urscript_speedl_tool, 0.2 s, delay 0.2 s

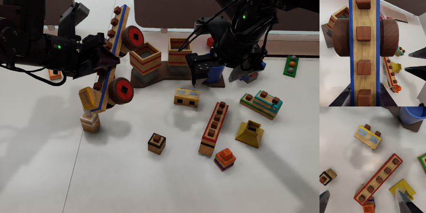R 124 385 431, -18 96 20, 94 11 34, 87. L -94 355 445, 70 54 47, 70 -64 -32, 31. Camera 533, 2 74 68, 100 -2 0

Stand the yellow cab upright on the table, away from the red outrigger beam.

speedl(in_tool([0.055, -0.031, 0.107, -0.36, 0.05, 0.61]), a=5) # right
rq_move(0) # right
speedl(in_tool([0.020, -0.080, -0.048, -0.04, -0.36, 0.61]), a=5) # left
rq_move(255) # left
